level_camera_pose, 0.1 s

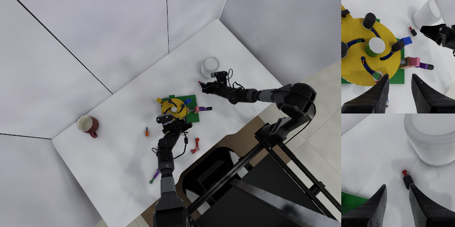R 188 951 346, -47 73 49, 88 37 30, 31. L 51 879 147, 35 69 64, 83 -55 13, 32. Camera 1022, 0 98 20, 100 0 0
R547738337453573549588537530031 L513720287535569564583445513032

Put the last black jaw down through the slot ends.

R550740336450566556582514555032
